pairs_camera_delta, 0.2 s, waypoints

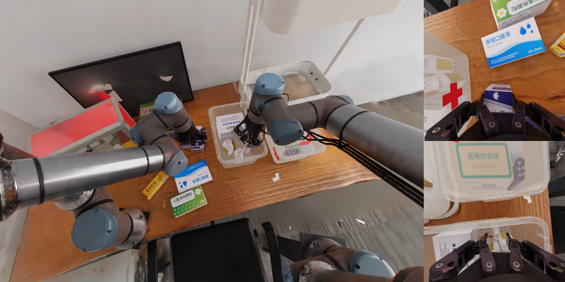R 160 -2 707, 1 50 87, 7 87 -50, 46. L -74 8 786, 23 42 88, -97 17 17, 63. Camera 755, -6 -45 -89

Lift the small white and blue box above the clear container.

R: position x=-18 y=-40 z=-63 rotation rx=-9.8 ry=+0.9 rz=+22.1 | L: position x=+0 y=+0 z=+0 rotation rx=+0.0 ry=+0.1 rz=+0.1 grip=-40
